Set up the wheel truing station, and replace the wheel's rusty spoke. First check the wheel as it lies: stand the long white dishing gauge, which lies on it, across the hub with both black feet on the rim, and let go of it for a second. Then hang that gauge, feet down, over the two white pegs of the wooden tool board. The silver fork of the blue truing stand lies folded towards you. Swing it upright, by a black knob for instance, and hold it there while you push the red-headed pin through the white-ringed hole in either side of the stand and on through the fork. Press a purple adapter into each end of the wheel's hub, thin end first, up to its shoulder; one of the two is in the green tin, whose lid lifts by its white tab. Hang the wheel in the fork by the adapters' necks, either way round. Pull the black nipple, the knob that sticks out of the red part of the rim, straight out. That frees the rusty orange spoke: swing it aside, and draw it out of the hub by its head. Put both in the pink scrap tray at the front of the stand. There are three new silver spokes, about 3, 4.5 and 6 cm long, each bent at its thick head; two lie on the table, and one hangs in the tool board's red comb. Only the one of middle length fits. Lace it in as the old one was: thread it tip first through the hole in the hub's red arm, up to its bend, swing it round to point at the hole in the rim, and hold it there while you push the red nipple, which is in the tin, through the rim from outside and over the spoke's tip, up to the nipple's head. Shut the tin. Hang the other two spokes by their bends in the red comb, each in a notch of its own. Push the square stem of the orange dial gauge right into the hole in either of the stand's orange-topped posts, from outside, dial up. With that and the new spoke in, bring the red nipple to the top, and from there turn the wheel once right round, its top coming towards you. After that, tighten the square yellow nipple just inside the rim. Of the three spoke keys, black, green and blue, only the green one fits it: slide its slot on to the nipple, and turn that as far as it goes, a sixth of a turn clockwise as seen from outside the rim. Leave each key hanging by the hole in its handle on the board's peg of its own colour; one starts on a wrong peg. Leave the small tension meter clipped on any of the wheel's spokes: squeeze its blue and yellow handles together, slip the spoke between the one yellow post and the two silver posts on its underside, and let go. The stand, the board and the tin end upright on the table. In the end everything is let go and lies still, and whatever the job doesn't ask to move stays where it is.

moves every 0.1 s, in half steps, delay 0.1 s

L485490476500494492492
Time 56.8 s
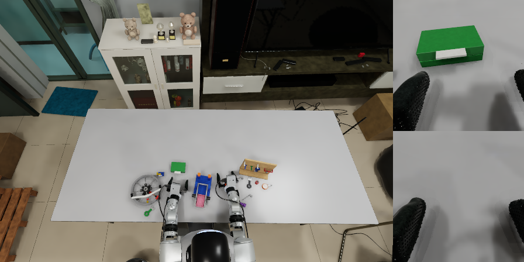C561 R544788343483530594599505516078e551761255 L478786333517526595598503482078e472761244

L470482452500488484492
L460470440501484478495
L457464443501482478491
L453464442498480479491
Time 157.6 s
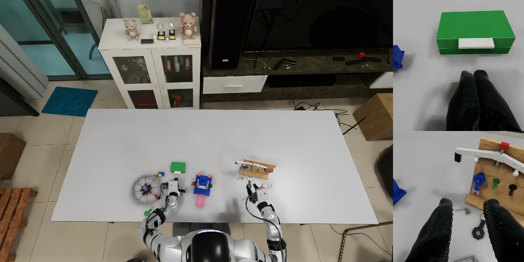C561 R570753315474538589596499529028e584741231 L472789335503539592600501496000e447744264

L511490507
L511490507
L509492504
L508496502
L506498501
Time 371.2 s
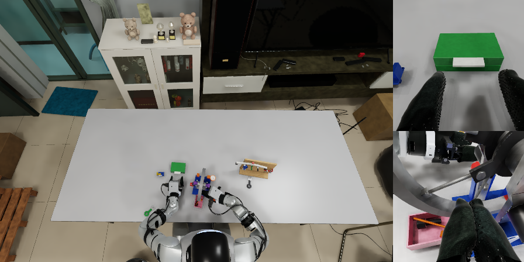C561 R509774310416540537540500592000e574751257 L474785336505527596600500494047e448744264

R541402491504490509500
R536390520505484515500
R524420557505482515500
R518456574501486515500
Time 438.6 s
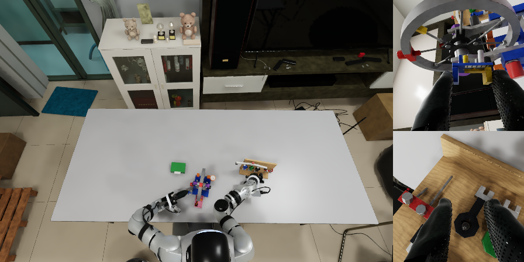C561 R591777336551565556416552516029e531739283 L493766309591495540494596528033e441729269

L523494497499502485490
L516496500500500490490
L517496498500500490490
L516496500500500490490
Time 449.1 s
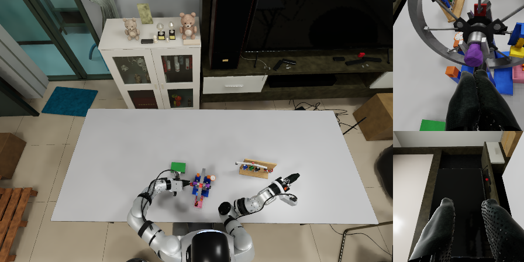C561 R613713315588495548502600506025e538744282 L494761320588541522504540408000e442717275

L497510503498500502500
L495504503
L497500503
hold
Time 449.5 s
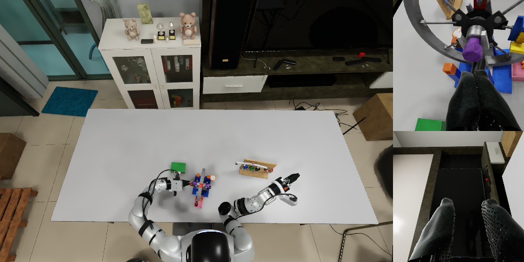C561 R613713315588495548502600506025e538744282 L494763320588542521504538408000e443719275

hold
hold
hold
hold
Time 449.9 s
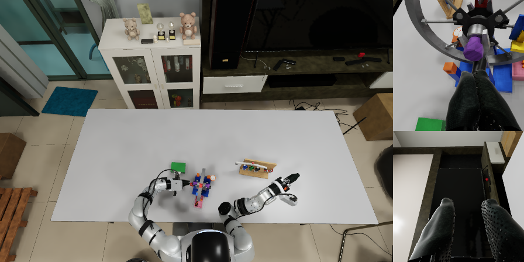C561 R613713315587495548502600506025e538744282 L494763320588542521504538408000e443719275

hold
R500500500500500500492
R500500500500500500492
R500500500500500500495
hold
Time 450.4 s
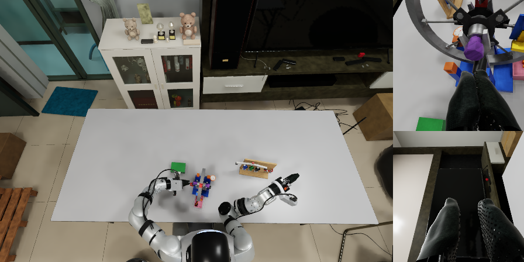C561 R613713315588495548502600506018e538744281 L494763320588542521504539408000e443719276

hold
R479480502500486490500
R460462503498474481500
R444446504500464473500
R437444506500460471500
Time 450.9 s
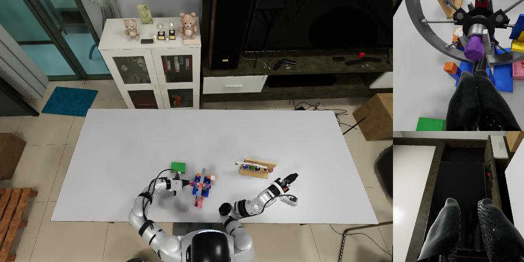C561 R610711315583491555508600505018e540745280 L494763320588542521504539408000e443719276

R435458506500460471500
R436470504500460471500
R438490503500460473500
R438496501500460473500
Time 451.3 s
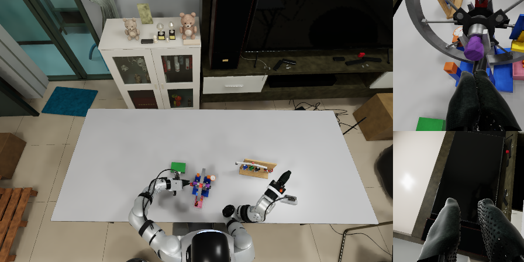C561 R599704316566479573523597507018e544749278 L494763320588542521504539408000e443719276

R438508501500460473495
R438512501502462474495
R439518499502462474500
R439518499502462474500e519532441
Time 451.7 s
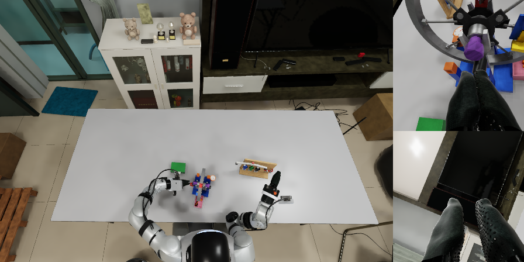C561 R589707317543473586537592511013e548755270 L494763320588542521504539408000e443719276

R441522499501462476500e522528439
R439522499501462476500
R439522499503460476500
R441524497502462474500
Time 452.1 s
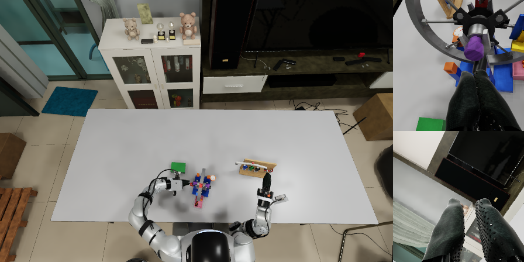C561 R579712318518469593547586519013e551759260 L494763320588542521504539408000e443719276

R443526498500462473500
R444526496500464473500
R444528496499464475495e528502467
R446530496497464475495e527500471
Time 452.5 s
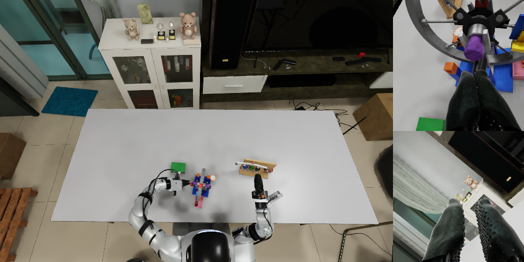C561 R568716318491468594555577531012e555760255 L494763320588542521504539408000e443719276

R449532497497466475500
R449530497497466475500
R451534497497468475500
R451536497496468472500
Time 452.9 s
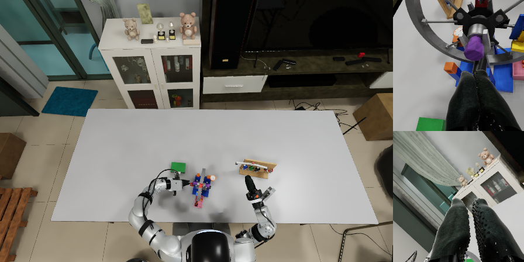C561 R557721317464473589558569544007e559760252 L494763320588542521504539408000e443719276

R453536498495468474500e534490485
R453534498497468475500e541488482
R453534498499468475500
R453532500501468476500
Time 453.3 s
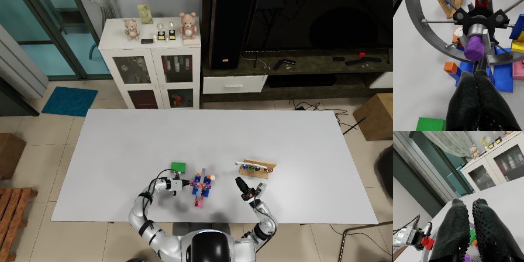C561 R547728317441484579557561555007e565758251 L494763320588542521504539408000e443719276

R457540501499470475500
R457546501497470475500
R459552501499470475500
R461560501501470476500
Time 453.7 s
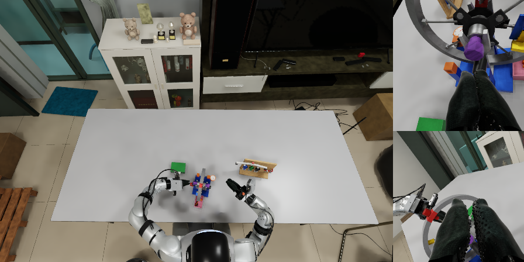C561 R537736316423496564552553567007e569756251 L494763320588542521504539408000e443719276

R477540503503482484500
R481546504503486486500
R481550504503486486500
R480558506502484482500
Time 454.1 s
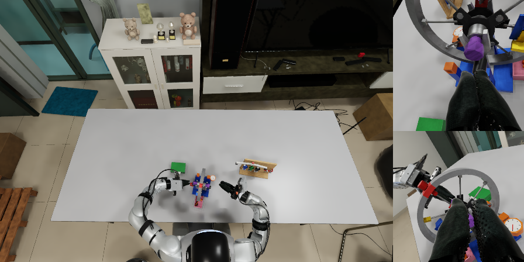C561 R529746315414505550546549574007e571754252 L494763320588542521504539408000e443719276

R490534506503490488500
R494526507504494493493
R496522507505494495493
R496524509506494493500
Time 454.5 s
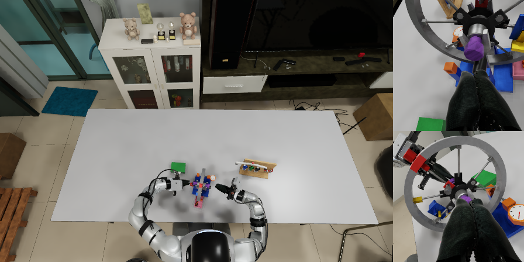C561 R525755314410513541542547578000e572754253 L494763320588542521504539408000e443719276

R498518510506496493500
R502512511507498495500
R504506509507500497500
R506504512507502497500
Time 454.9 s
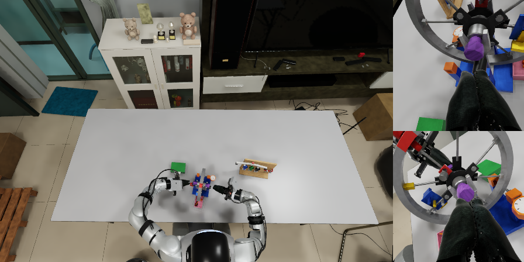C561 R523761314408517536539545580000e571754254 L494763320588542521504539408000e443719276

R504502511507502497500
R504500511507500497500
R504498511506500499500
R508494512506502501500
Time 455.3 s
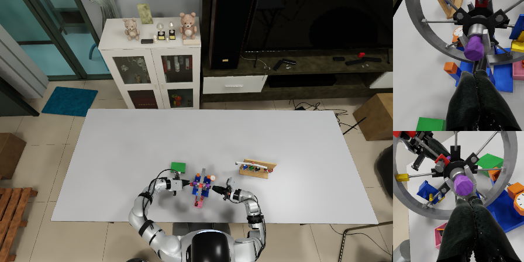C561 R522763314408520533538544581000e571754255 L494763320588542521504539408000e443719276

R510490512506506501500
R510486512506506501500
R510484512507506504500
R510484512507506504500
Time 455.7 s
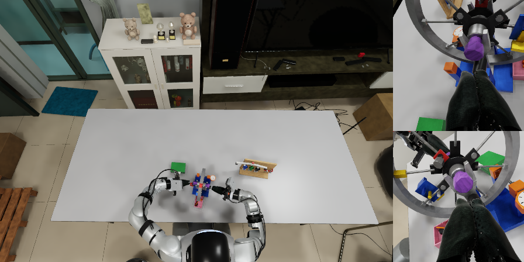C561 R521765314407520532538544581000e571754255 L494763320588542521504539408000e443719276

R511484513507506504500
R510486510506506501500
R507490506
R502494502
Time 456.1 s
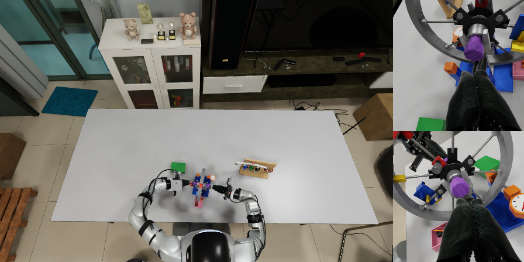C561 R522763315408518534539542582000e571754255 L494763320588542521504539408000e443719276

hold
hold
hold
R492500500 L509500498
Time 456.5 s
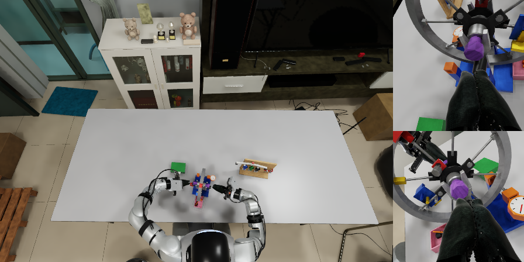C561 R523762315408518535540542582000e571754255 L494763320588542521504539408000e443719276

R485500503498498502500 L515500497
R483500502 L517500496
R484502500 L515502495
R484504500 L515500495
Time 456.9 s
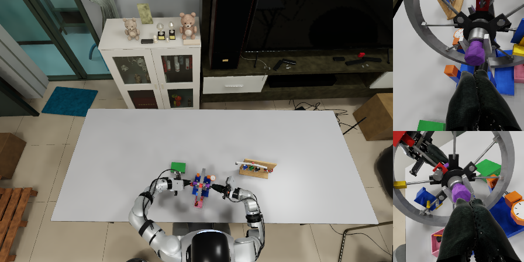C561 R521762316408518535539542582000e570754256 L495763320588542522504539408000e443718276

R485502501 L513500497
R485500501 L513500495
R487500501 L513502497
R485500501 L513500495
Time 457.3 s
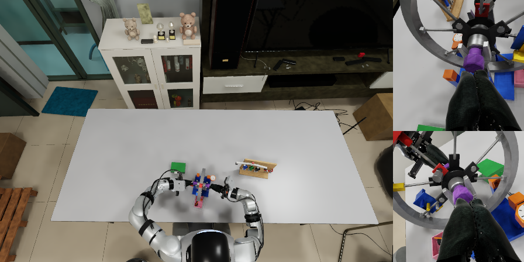C561 R519762316408518535539543581000e569754257 L497762320588543522504539408000e443717276

R490500500 L512500494
R490500498 L510500492
R490500498 L510500492
R490500498 L510500492
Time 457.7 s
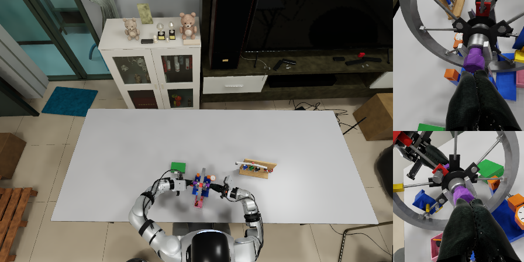C561 R519762317408518536540543581000e569755257 L497763321587543524505539408000e443717276

R491500496 L510500492
R491500496 L510500492
R492498498 L510500492
R495498497 L508500492
R495498497 L506498493
R495498497 L505498495
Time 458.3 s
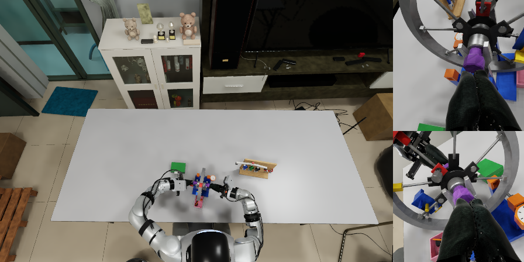C561 R519763317409519536540542581000e569755257 L498763321587543524506539408000e443717276

R493498496 L505498495
R494498499 L505498495
R494498499 L505498495
R495498497 L503498497
R494498499 L503498497
R494496499 L503500497
R494496499 L503500497
R494496499 L503500497
R494498499 L503498497
R494496499 L503498497
R492496498 L503500497
R516498493 L479500502
R537498490 L454502506
R550496489 L454530514499492504500
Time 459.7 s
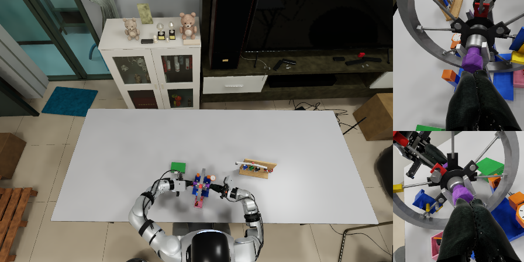C561 R519763316408519534539543581000e569754257 L497763319588542519502538408000e443718276

R550494495 L457552529499480512500
R542494495 L465562527498478516500
R533494497 L464554523498480516500
R523496499 L469548522501482513500
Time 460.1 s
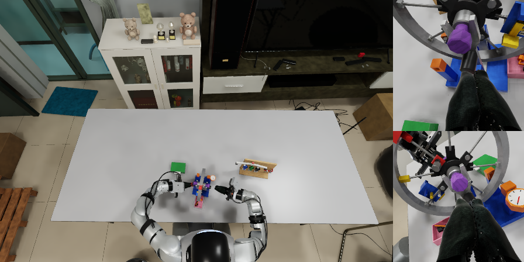C561 R526763314408519534538543582000e572753254 L495770319587545520503536407000e444722277

R514496501 L473540519502484511500
R510496502 L478536518502486511500
R510496502 L476530517502486511500
R510498502 L476528517500486510500
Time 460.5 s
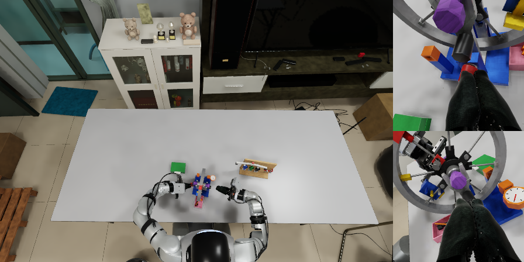C561 R527763314408518534538543582000e573752254 L495775319586547523505536407000e446725277

R506498501 L474526517500488508500
R504500501 L478520516500488508500
L482516515500488508500
L483516513500486510500
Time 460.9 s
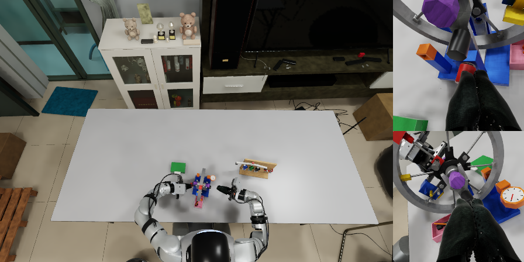C561 R528762314408518534539543582000e573752254 L496777319586546523505537407000e447726277

L483516513500488510500
L479516514500488510500
L477516513500490510500
L474516515500490510500
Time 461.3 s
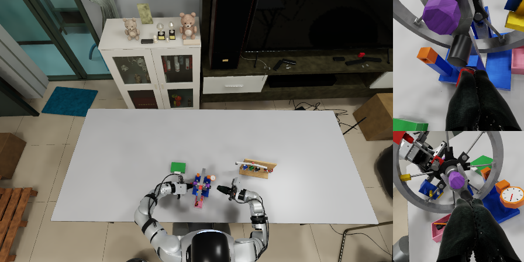C561 R528762314408518534539543582000e573752254 L497777319585546524506537407000e447726277

L474518515500490510500
L474518515498490510500
L475516513498488510500
L475516513498488510500
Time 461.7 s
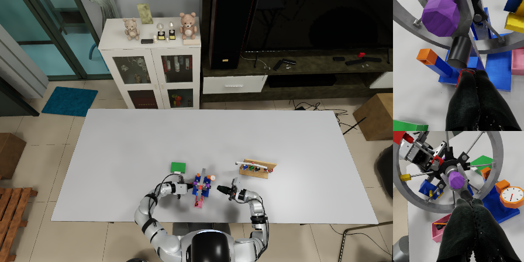C561 R528762314408518534539543582000e573752254 L497777319586546524506537407000e447726278

L477516511498490510500
L477516511498490508500
L477516511498490508500
L477514511498490508500
L477516511498490508500
L477516511498490508500
L477516511498490508500
L477516511498490508500
L477516511498490508500
L477516511498490508500
L482510508498490508500
L488504506498490508500
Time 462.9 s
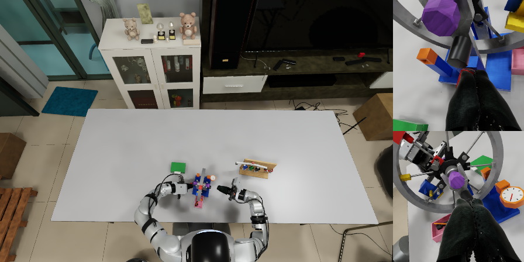C561 R528762314408518534539543582000e573752254 L497777319585546524506537407000e447726278

L493500503498492508500
L498496500501494506500
L488492497501496504500
L476488497
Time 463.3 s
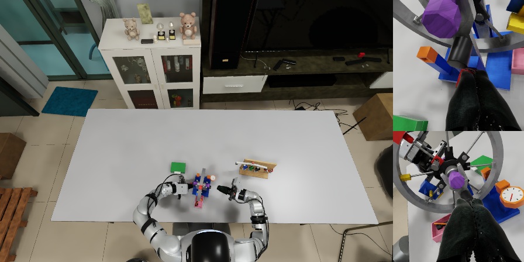C561 R528762314408518534539543582000e573752254 L497777319583550526507537407000e445723277

L472482498
L474478498
L476486507
L478494516
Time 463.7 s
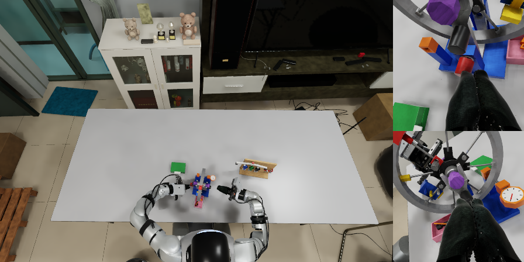C561 R528762314408518534539543582000e573752254 L493776318582551526507536407000e444722276

L478500526
L477500528
L482498525505496497500
L487498520505496497500
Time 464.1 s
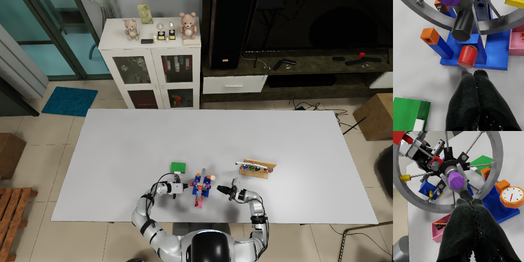C561 R528762314408518534539543582000e573752254 L490777320582552525506535407000e445724276

L491502514
L493502513
L495504511
L498504510
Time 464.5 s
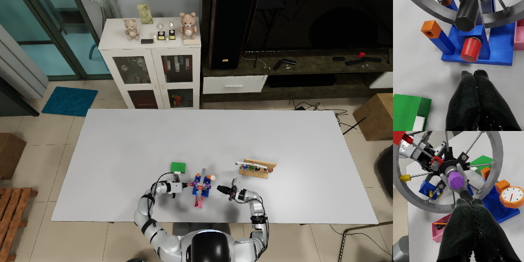C561 R528762314408518534539543582000e573752254 L490779321582551526507536407000e446727277

L498504508
L494498509
L494494509
L494492509
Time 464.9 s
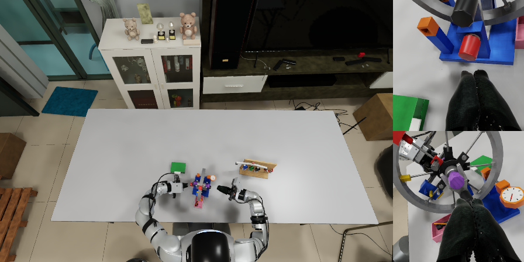C561 R528762314408518534539543582000e573752254 L490781321582551526507536407000e447728277

L494492507
L494492507
L495494505
L495496503
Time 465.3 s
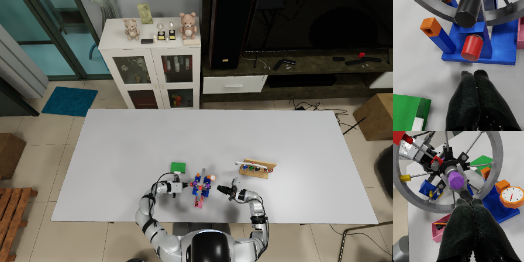C561 R528762314408518534539543582000e573752254 L490780322582550527508537407000e447728277

hold
hold
hold
hold
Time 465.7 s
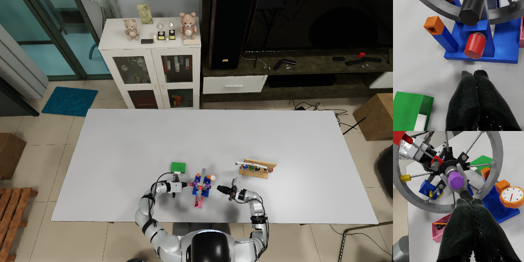C561 R528762314408518534539543582000e573752254 L489780322582550528509537408000e447728277

L506500499
L513498499
L511500498
L511500496
L513502497
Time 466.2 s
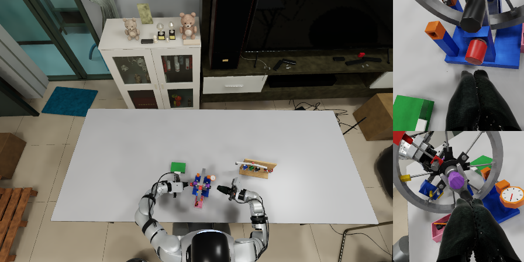C561 R528762314408518534539543582000e573752254 L491779323582549528510537408000e447728277

L513502495
L511502496
L511502496
L511502498
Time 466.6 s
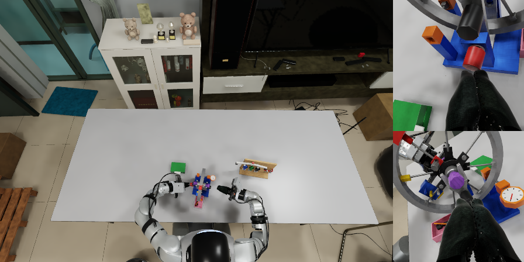C561 R528762314408518534539543582000e573752254 L493779322582549528510537408000e447727277

L509502496
L507500495
L505500495
L505500495
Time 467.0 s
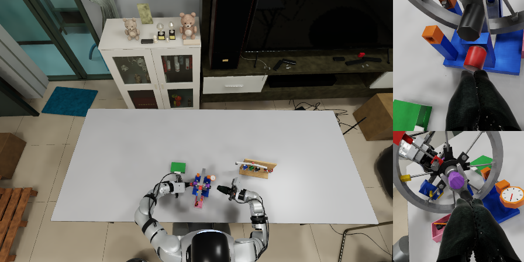C561 R528762314408518534539543582000e573752254 L493780322582550529510537408000e447727277

L505498497
L505498497
L505500497
L505500497
L505500497
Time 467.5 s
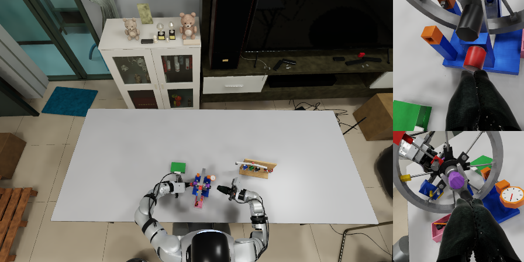C561 R528762314408518534539543582000e573752254 L493780322581550529509537408000e447727277

L504498499
L504498499
L504500499
L504500499
L504498499
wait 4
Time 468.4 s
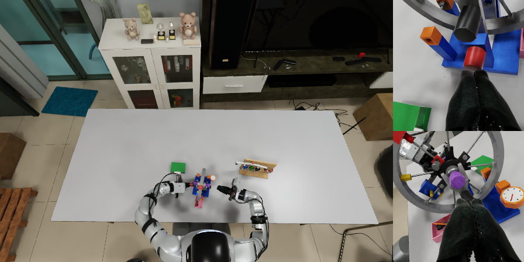C561 R528762314408518534539543582000e574752253 L493780322582550528509537408000e447727277

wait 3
R508496500501508496530 L481500504
R516494502502518490530 L459500507
R520490500503524488540 L448474511498492498522
R520488502504522491534 L441452518500478498522
R514488503503516495522 L450452511498478498516
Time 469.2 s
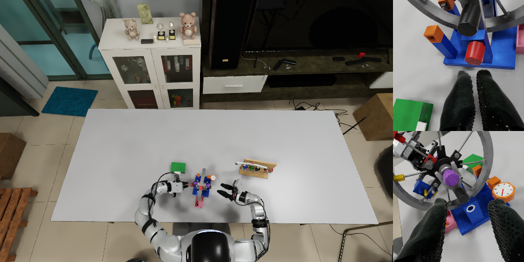C561 R531762314413523543549540578045e574753250 L489777322583549527509537408012e446726276

R507492504502508498507 L472460506497480495540
R502494502 L478464505497480497538
R500498500 L476464507498478498524
L481474504496482499506
